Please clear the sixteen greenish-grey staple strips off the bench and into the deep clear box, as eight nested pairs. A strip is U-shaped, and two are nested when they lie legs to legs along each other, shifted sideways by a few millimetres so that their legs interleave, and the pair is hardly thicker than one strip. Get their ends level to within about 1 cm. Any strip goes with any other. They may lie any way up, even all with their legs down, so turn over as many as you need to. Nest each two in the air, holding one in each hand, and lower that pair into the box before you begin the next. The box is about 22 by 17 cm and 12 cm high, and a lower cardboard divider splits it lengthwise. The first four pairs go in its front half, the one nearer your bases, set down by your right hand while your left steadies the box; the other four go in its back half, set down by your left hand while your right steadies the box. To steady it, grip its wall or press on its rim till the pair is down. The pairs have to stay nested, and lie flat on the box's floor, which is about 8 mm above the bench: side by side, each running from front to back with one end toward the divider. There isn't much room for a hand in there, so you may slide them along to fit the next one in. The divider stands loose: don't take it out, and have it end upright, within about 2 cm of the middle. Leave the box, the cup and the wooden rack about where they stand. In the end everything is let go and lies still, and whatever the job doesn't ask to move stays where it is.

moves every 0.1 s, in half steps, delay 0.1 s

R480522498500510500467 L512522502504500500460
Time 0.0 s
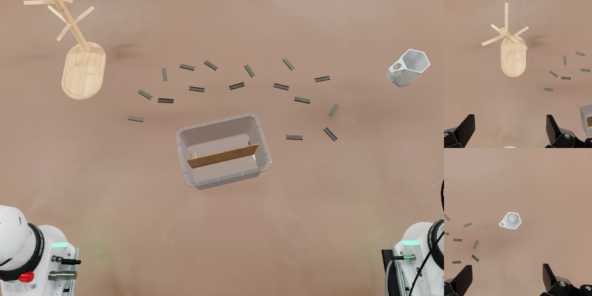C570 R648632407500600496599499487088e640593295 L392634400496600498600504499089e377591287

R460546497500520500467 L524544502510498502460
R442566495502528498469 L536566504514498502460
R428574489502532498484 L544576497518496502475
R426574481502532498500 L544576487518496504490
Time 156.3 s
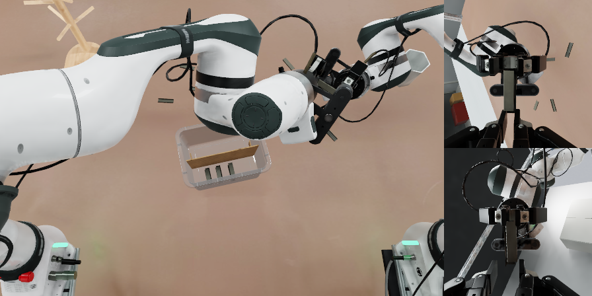C570 R563677346455431443459573445032e649635344 L550679357543569558458572445014e416602281

L496500504
L496500504
hold
R488502508502500502500
R478502516
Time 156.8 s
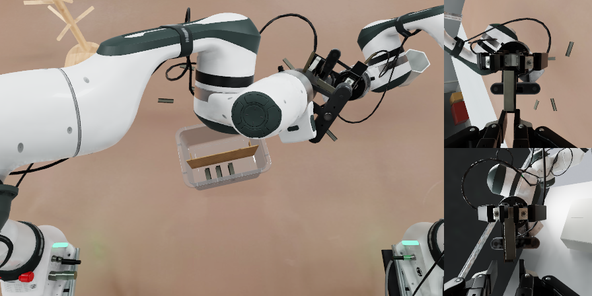C570 R564677345455431443459572444032e649634344 L550679357543569558459572444014e416602281

R472504520
R474504522
R472504526502500504500
R472506528
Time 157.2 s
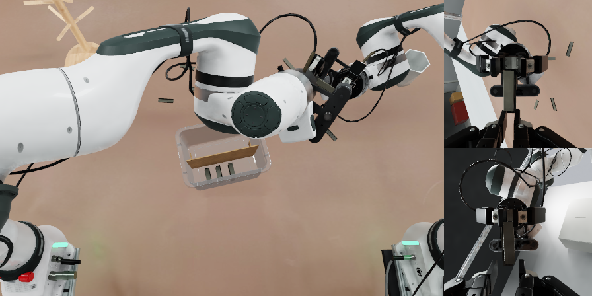C570 R562677346455432442459574446032e649634344 L550679357543569558459572444014e416602281

R470506530
R468506530498500506500
R468508532498500506500
R470510530498500508500
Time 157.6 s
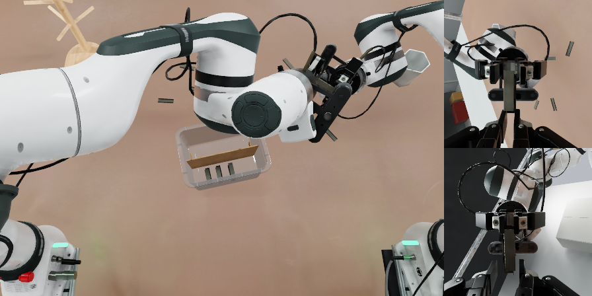C570 R560677347455434440460575447032e648634344 L550679358543569558459572444014e416602281

R476510530496500508500
R480512528494500508500
R484512526494502506500
R486512526492502506500
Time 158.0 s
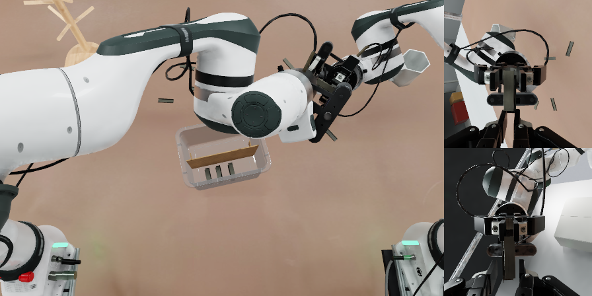C570 R559676347456435439460576448032e646635344 L550679358543569558459572444014e416602281

R486512524492502506500
R488512520494500506500
R490512514494500506468
R496508508496500504468
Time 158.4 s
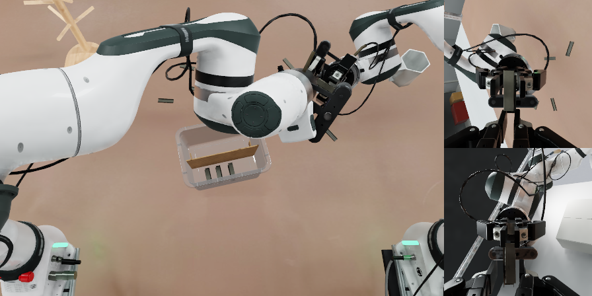C570 R557677350456433441459574447031e646637345 L550679358543569558459572444014e416602281

R500502504498500504470
R504498500500500500484
R506494500502500500486 L502496496
R506494498502500500485 L504496496
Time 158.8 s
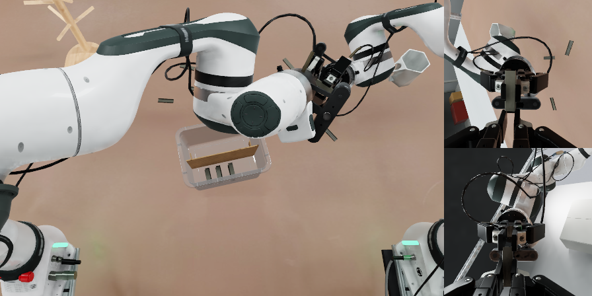C570 R556679351457431442457572446014e646641347 L549680358542569558458572444014e416602281

R506494498502500498485 L504496496
R506496498 L502496496
R506496498 L502498496
R506496498 L502498496
R506496498 L502498496
R506496498 L502498496
R506498498 L502498496
R504498498
R504500498 L502502496
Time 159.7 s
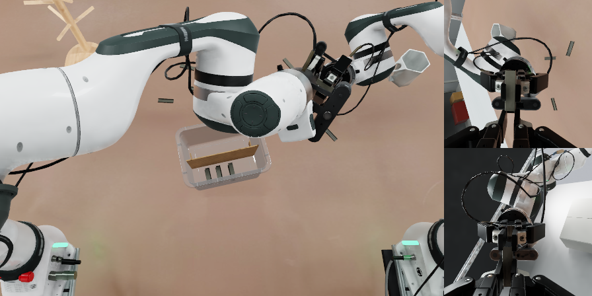C570 R556678351458431441457572446014e645640347 L550679358543569558459572444014e416602281

R504502498 L502504496
R504502498 L500504496
R504502498 L500504496
R504502498 L500504496
R504502498 L500506496
R504504498 L500506496498500502519
R504504498 L500506496498500502519
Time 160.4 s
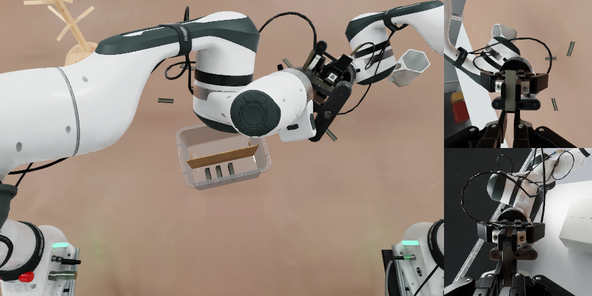C570 R556677351457431441457573446014e646640346 L550679358543569558459572445014e416602281

R502504498 L500506496498500502519
R500502496 L498506500498498502511
R496500492 L494506508
R492498488 L492504514
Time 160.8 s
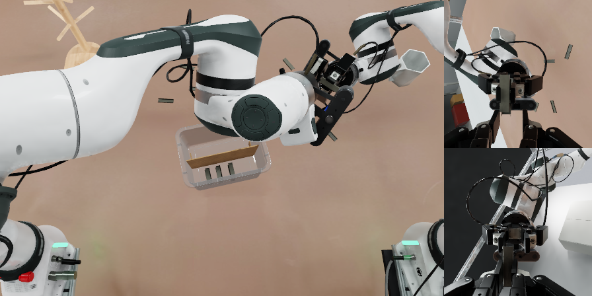C570 R558678352456432442457573447015e647639346 L551679356544569558458572445032e416602281

R490498488 L494502512
R490498488 L496502512
R492498492 L498500508
R494500496 L500500504
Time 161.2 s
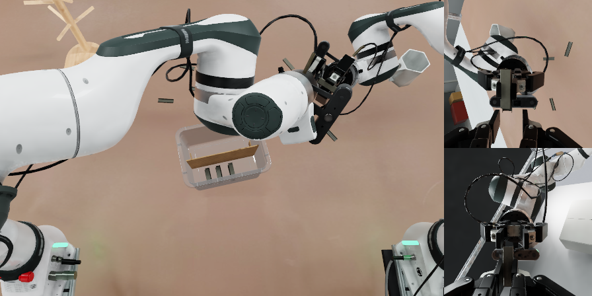C570 R557678351456431442458573446016e646639346 L550679357542570558459572444032e416602281

hold
R498512484508496492490 L478502510500498498500
R498522470516492484490 L454504521498494496500
R489532462526488472490 L436512515494484490500
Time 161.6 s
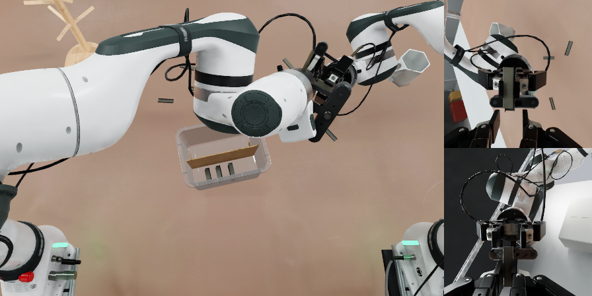C570 R557678350457433440459574446016e645638346 L549680358542570558459571443032e416602281

R477534464532484464490 L426516503490476482500
R468534468535484458490 L428518481490472476500
R464534472537482455490 L435520461490472474500
R464536474537482455490 L443522449490472474468
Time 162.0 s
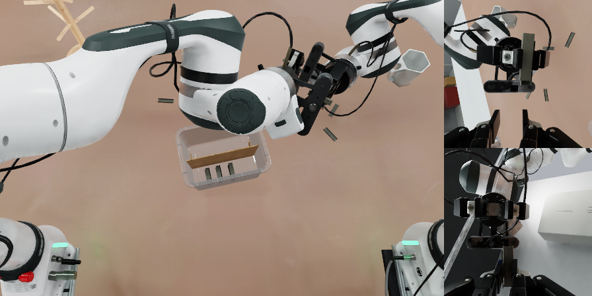C570 R553682345452448429475586455016e643632343 L539683361538570560471571436032e412600281

R464536476537484453490 L447524443490470474468
R466538480537486453490 L447524445490470476469
R466540482537488453490 L445524449490468476484
R468540482535490452490 L445522451492468476500
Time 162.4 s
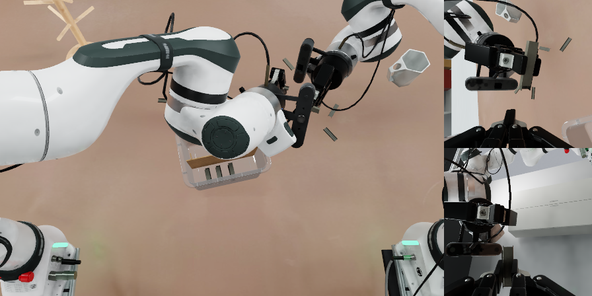C570 R547687341449473418498595470016e637623337 L533688353537570561490569428001e407597278

R470540482535490452490 L445520453492468474500
R470540482535492452490 L445520453494468474500
R470540484535494452490 L447518453494468474500
R470540484535496452490 L447518453494468474500
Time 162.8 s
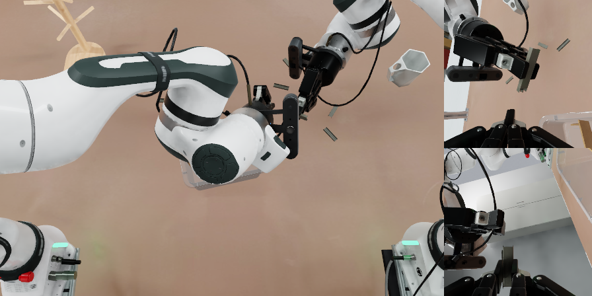C570 R540691339450499413520597488015e632615330 L526693347533570564509565424000e404595277

R472538486535498452490 L449518453494470474500
R472538486535498452490 L449518453494470472500
R474538488537500453490 L449516453496470472500
R472536488537502453490 L449516453496470472500
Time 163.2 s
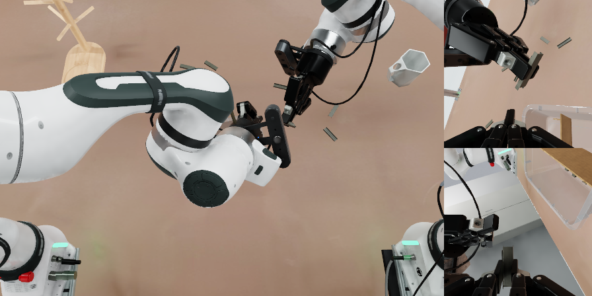C570 R535696336454525415542591505015e627607321 L519698340530569566529559425000e401594275

R472536488537504455490 L451514451496470472500
R472534488537504455490 L453514451496470470500
R472534488537506455490 L455514453498472470500
R470534490537506457490 L455514455498472468500
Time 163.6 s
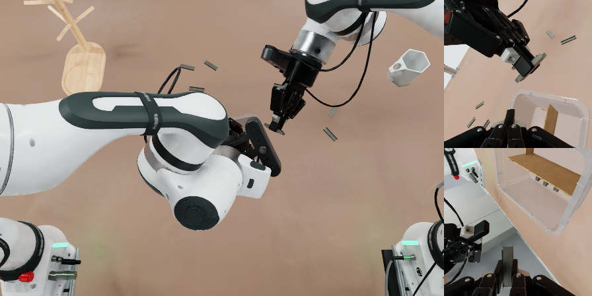C570 R529701333461550423561577520016e623602312 L512703334526569568548552429000e398593274

R468532490537508457490 L455514455498472468500
R468532490537510459490 L455514455498472468500
R468532490537510459490 L457512453498472468500
R468532490539512461490 L457512453498472468500
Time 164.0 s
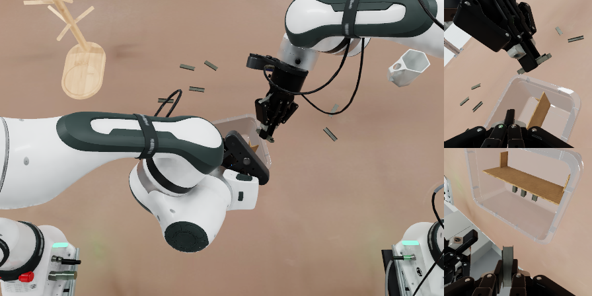C570 R524706331472571436576557530016e619598304 L505708327523568570565543437000e396592273

R466530490539512461490 L459510455500472468500
R464530492541514463490 L459512455500472466500
R464530492540514465486 L459512455500472466500
R464532494540516467485 L459514455500474466500
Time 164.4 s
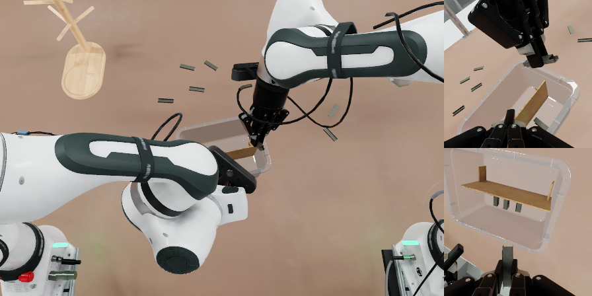C570 R519710329485587453587534535015e616597298 L498712321520567572579533448000e394592272

R466534494540516469485 L459514455500474466500
R466536496540518469490 L459514457498474466500
R464540496540518471490 L459516457498472464500
R464544498540518473490 L461518463498472466500
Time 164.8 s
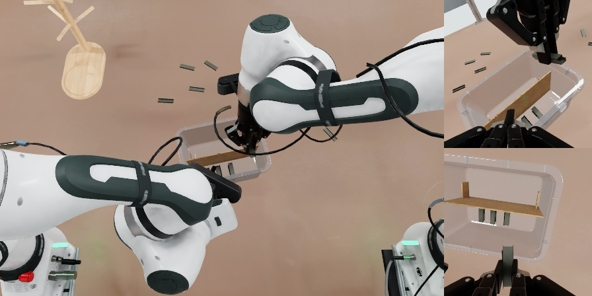C570 R515714327498597475594510534015e613597295 L492717315518565574589521460000e394592270

R464548500536516477490 L464520470498474468500
R468548506526514482490 L472516476500480472500
R470552510518510488490 L480516488500486478500
R472550518512508490490 L488516496500490482500
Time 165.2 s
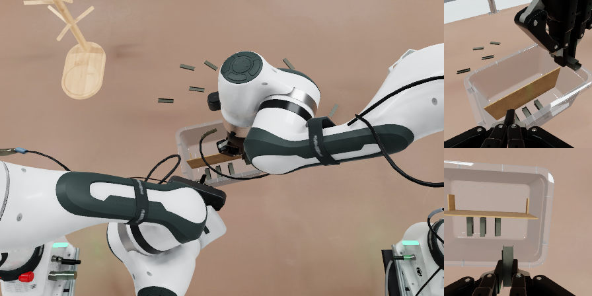C570 R513718324509599495596493528015e610597293 L486721311516564575595510472000e394592269

R472548520508508492490 L494516502500492484500
R472546518506508494490 L500516504502494486500
R470544514506506494490 L502516506502496488500
R470542512506506496490 L506518508502496488500
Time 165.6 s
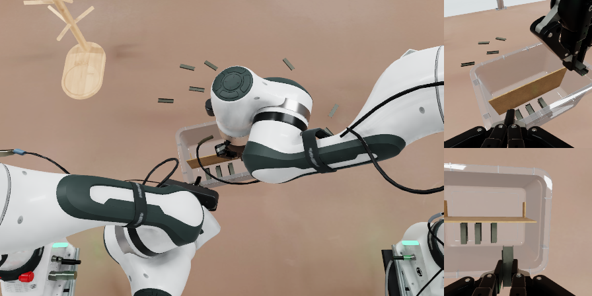C570 R513722325512599500596488525015e607599294 L483723310515564576597506476000e394592269

R470542512506506496490 L506520510502498488500
R472538512504506496490 L508518510502498488500
R474532512502504496490 L512514510504500490500
R474528512 L514510508504502490500
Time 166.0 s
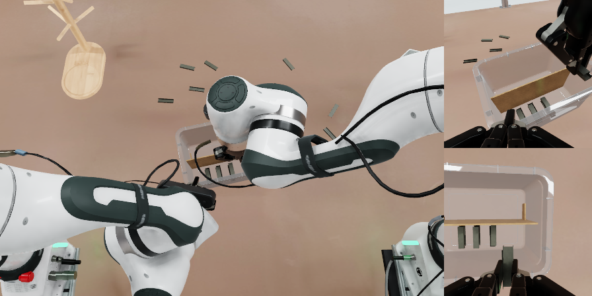C570 R513724325514599503596486524016e605600295 L482725311513564576598504479000e395592269

R476524514 L516506508504504490500
R476522514 L518504506502504492500
R478522514 L516504506502504492500
R480522510 L514506504502504492500
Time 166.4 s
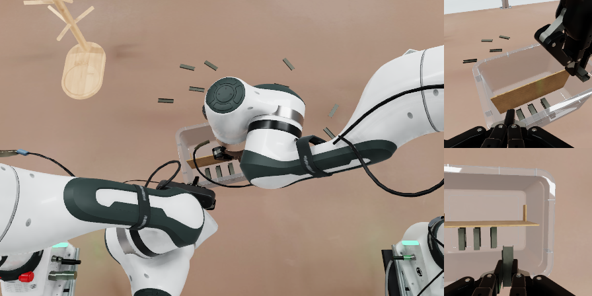C570 R512725325514599504596486523016e604600295 L482725311514563577598503479000e396592269

R486520504 L512506502500502494500
R492514500 L508506498
R498506500 L506504496
R502498500 L506500498
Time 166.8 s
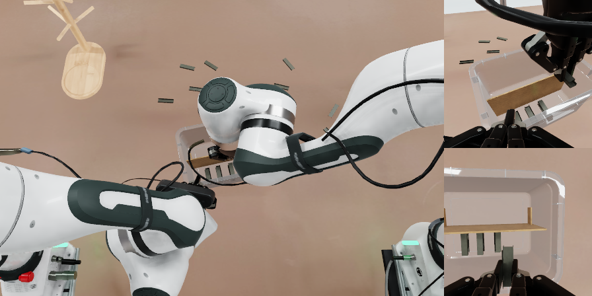C570 R509728326515599503596485522016e601603298 L483726312516562577598500479000e397592269

R506492500 L504498498
R506492498502500500485 L504496498
R506492498502500500485 L504496498
R506492498502500500485 L504496498
R508492498 L502498498
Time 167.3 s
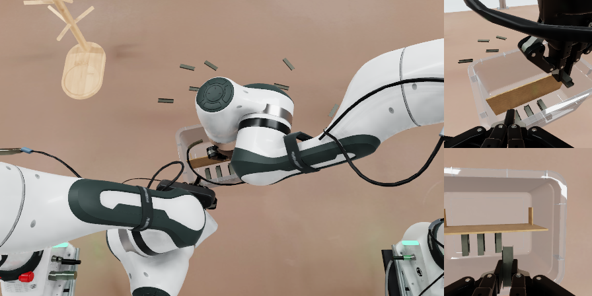C570 R508729326515599503596485522015e601603299 L483726312517562576598500479000e397592269

R508492500 L502498498
R508492500
R508494500
R508496498
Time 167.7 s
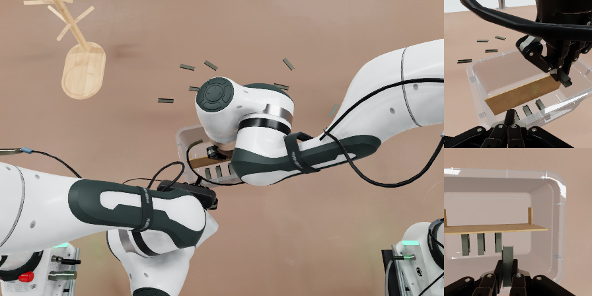C570 R508728326515599503596485522016e601603298 L484726311517562576598500478000e397592269

R508500498
R506502498
R504504498
R500502500
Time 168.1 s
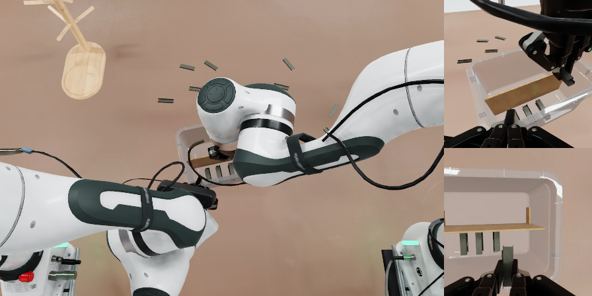C570 R510727326516599504596484522016e602603298 L484726312517562576598500478000e397592269

hold
R496502502
R496500502
R494518504 L496508500
R494536506 L494516500
R498564508 L494520500
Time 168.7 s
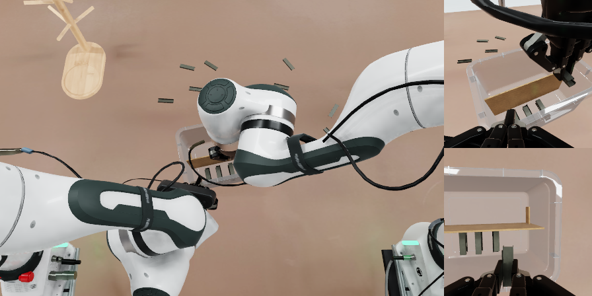C570 R510728326515599504596484522016e602603298 L484726312517562576598500478000e397593269

R500590508 L494524500
R500612506 L496524500
R498616502 L500522500
R494596500 L502516500
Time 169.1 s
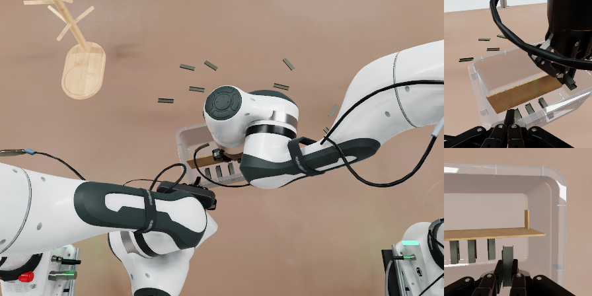C570 R512735328515599505596484522016e600604299 L483728312516562577598501479000e399593268

R492582498 L504516498
R490570498 L506514498
R490562498 L508514498
R490548498 L508512500
